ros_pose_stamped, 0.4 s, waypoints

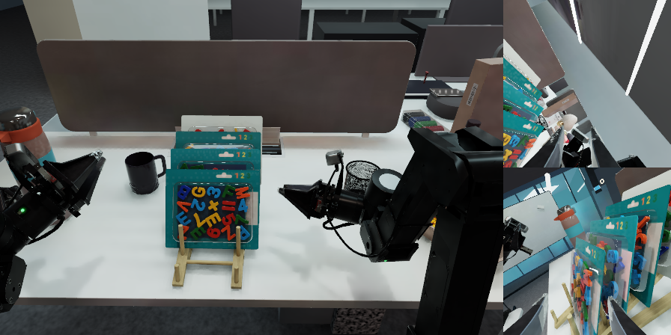R 331 -122 169, 34 94 9, 86 -27 -43, 50. L 265 202 281, 72 -60 33, -50 -13 86, 22. Camera -212 -47 581, 84 -1 -55, -1 -100 0
right_pose: {position: {x: 0.3313, y: -0.1221, z: 0.1695}, orientation: {x: -0.626, y: -0.256, z: -0.495, w: 0.545}}
right_gripper: {position: 0.0496}
left_pose: {position: {x: 0.2653, y: 0.2015, z: 0.2814}, orientation: {x: 0.564, y: 0.126, z: 0.498, w: 0.647}}
left_gripper: {position: 0.0217}

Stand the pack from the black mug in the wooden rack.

finished: true
